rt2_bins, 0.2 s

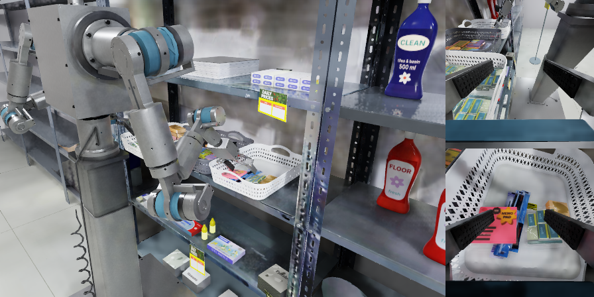R 458 -244 35, 69 1 -72, 19 -97 16, 92. L 202 219 112, 11 -89 -45, -99 -12 0, 93. Camera -352 -954 551, 65 67 -37, 72 -69 1

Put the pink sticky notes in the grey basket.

0 128 129 127 128 128 128 1 128 128 128 128 128 128 1
